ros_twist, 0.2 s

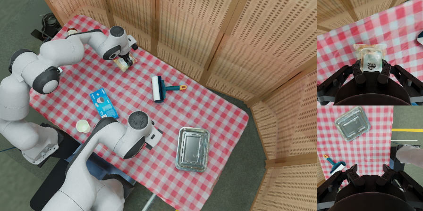R 327 -248 306, -1 0 -100, -100 -2 1, 85. L 661 168 70, 1 1 -100, -24 -97 -1, 63. Camera 219 -420 1451, 23 17 -96, 60 -80 0

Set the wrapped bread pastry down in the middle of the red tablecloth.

right_twist: {linear: {x: 0.000, y: 0.000, z: 0.000}, angular: {x: 0.00, y: 0.00, z: 0.00}}
right_gripper: {position: 0.085}
left_twist: {linear: {x: -0.001, y: 0.000, z: -0.003}, angular: {x: 0.00, y: 0.00, z: 0.00}}
left_gripper: {position: 0.063}
